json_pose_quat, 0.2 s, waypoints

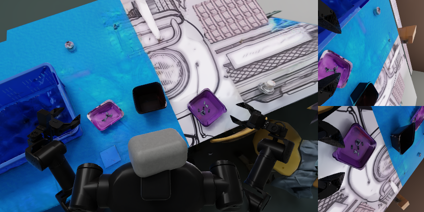R 373 -422 178, 58 52 -62, 81 -44 39, 61. L 373 431 235, 74 -34 -58, -40 -92 3, 92. Camera 41 -13 1323, 31 0 -95, -2 -100 -1
{"right": {"position": [0.373, -0.422, 0.178], "rotation": [0.048, -0.730, -0.528, -0.431], "gripper": 0.061}, "left": {"position": [0.373, 0.431, 0.235], "rotation": [0.105, 0.872, -0.177, 0.445], "gripper": 0.092}}

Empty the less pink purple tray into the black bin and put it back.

{"right": {"position": [0.371, -0.415, 0.152], "rotation": [0.038, -0.669, -0.619, -0.410], "gripper": 0.045}}
